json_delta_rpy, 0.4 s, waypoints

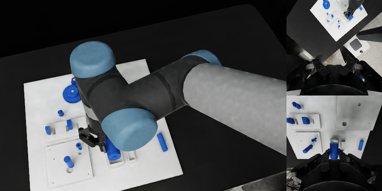R 418 -2 79, -16 1 -99, -5 -100 0, 31. L 326 249 324, 1 1 -100, -69 -73 -2, 85. Camera 149 6 757, 48 -16 -86, -30 -95 1

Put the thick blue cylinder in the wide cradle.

{"right": {"position": {"x": 0.5, "y": -0.9, "z": -18.1}, "rotation": {"roll": 0.1, "pitch": -0.1, "yaw": 0.0}, "grip": 0.00}, "left": {"position": {"x": 0.0, "y": 0.0, "z": -0.1}}}
